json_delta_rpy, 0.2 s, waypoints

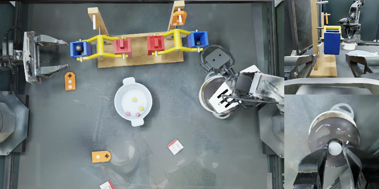R 89 -241 105, 6 3 -100, 61 -79 2, 25. L 201 231 114, 10 -99 5, -100 -9 3, 59. Camera -2 -9 857, 12 1 -99, 1 -100 -1

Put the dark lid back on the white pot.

{"right": {"position": {"x": -1.8, "y": 2.4, "z": -7.3}, "rotation": {"roll": 0.0, "pitch": 0.0, "yaw": -0.1}, "grip": 0.00}, "left": {"position": {"x": 0.2, "y": 0.0, "z": 0.0}, "grip": 1.00}}
